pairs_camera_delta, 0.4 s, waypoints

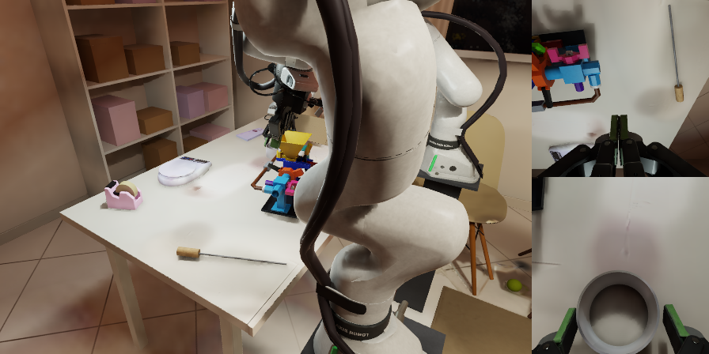R 39 -126 1508, -33 92 -20, -89 -23 40, 86. L 27 -94 923, -21 85 48, -40 37 -84, 0. Camera 642, -1 -88 -48

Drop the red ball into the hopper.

R: position x=+3 y=-1 z=-2 rotation rx=-0.2 ry=-0.1 rz=-0.1 grip=-1 | L: position x=+0 y=+0 z=+0 rotation rx=+0.0 ry=-0.1 rz=+0.0 grip=+1
